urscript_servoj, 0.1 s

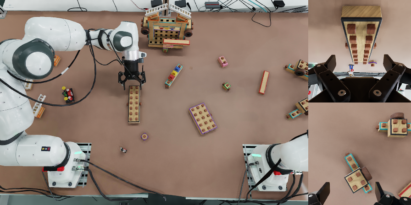R joints 7 24 -39 -102 4 114 119, 515 -838 207, -22 -10 -97, -47 88 1, 83. L joints 1 44 -37 -101 -1 101 -37, 358 189 79, -70 -1 -71, 3 -100 -1, 88. Camera -49 58 1044, 33 1 -95, 1 -100 -1
servoj([0.1157, 0.4186, -0.6783, -1.7803, 0.0708, 1.9947, 2.0849]) # right
rq_move(16) # right
servoj([0.0233, 0.7648, -0.6423, -1.7658, -0.0154, 1.7557, -0.6503]) # left
rq_move(2) # left

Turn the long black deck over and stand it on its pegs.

servoj([0.1193, 0.4097, -0.6791, -1.7891, 0.0693, 1.9969, 2.0867]) # right
rq_move(17) # right
servoj([0.0222, 0.7772, -0.6430, -1.7544, -0.0143, 1.7528, -0.6507]) # left
